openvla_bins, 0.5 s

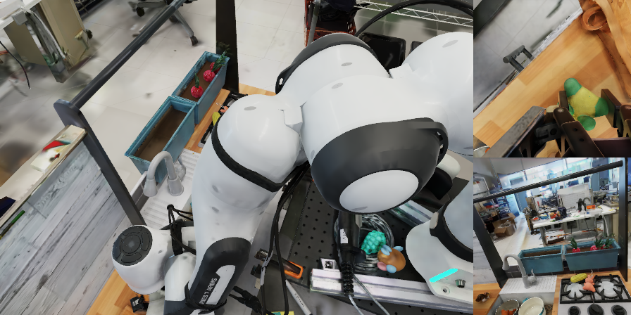R -169 356 813, 1 62 78, -89 36 -27, 40. Camera 1017, 0 -60 -80

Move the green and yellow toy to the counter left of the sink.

128 130 131 128 128 128 0
